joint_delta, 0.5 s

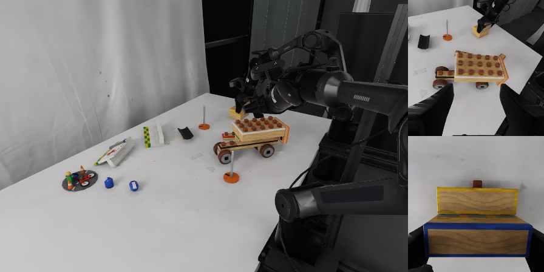R joints -4 118 -78 1 42 -5, 436 -336 53, 25 -1 -97, -2 -100 0, 95. L joints -37 47 -32 -34 29 23, 168 86 247, 48 -69 -54, -72 -66 22, 63. Camera -47 715 497, 50 -73 -47, -83 -56 0

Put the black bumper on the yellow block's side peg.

R514449475526564475459 L528636429596401435501
